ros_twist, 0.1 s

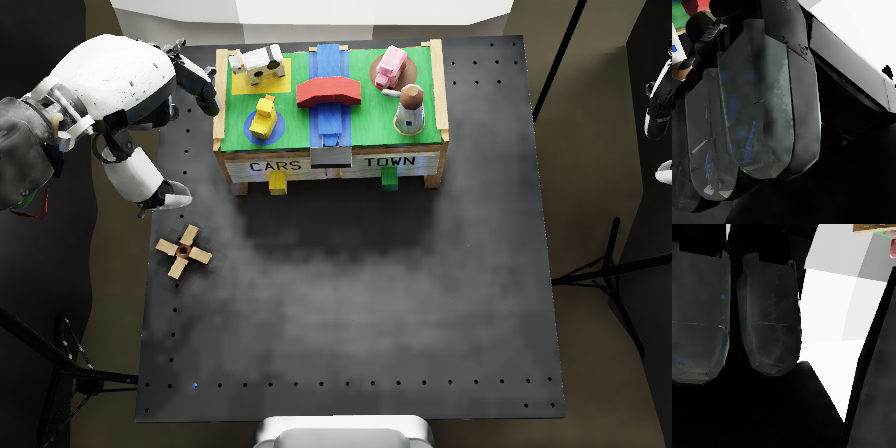R 459 -307 156, -10 68 -73, -99 -9 6, 30, tips 39 100 68, 41 45 74, 22 74 4, 36 74 -10, 49 73 -28. L 455 160 192, -17 -63 -76, 97 -25 0, 78, tips 22 -123 86, 20 -18 89, 23 -73 23, 39 -70 12, 57 -68 2. Camera 129 -10 839, 35 4 -94, 0 -100 -5

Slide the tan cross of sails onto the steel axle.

right_twist: {linear: {x: 0.000, y: 0.000, z: 0.000}, angular: {x: 0.00, y: 0.00, z: 0.00}}
right_gripper: {position: 0.037}
right_thumb: {thumb_x: 0.000, thumb_y: 0.000, thumb_z: 0.000}
right_index: {index_x: 0.000, index_y: 0.000, index_z: 0.000}
right_middle: {middle_x: 0.000, middle_y: 0.000, middle_z: 0.000}
right_ring: {ring_x: 0.000, ring_y: 0.000, ring_z: 0.000}
right_little: {little_x: 0.000, little_y: 0.000, little_z: 0.000}
left_twist: {linear: {x: -0.042, y: 0.052, z: -0.125}, angular: {x: 0.23, y: -0.10, z: 0.20}}
left_gripper: {position: 0.084}
left_thumb: {thumb_x: 0.000, thumb_y: 0.000, thumb_z: 0.000}
left_index: {index_x: 0.000, index_y: 0.000, index_z: 0.000}
left_middle: {middle_x: 0.000, middle_y: 0.000, middle_z: 0.000}
left_ring: {ring_x: 0.000, ring_y: 0.000, ring_z: 0.000}
left_little: {little_x: 0.000, little_y: 0.000, little_z: 0.000}
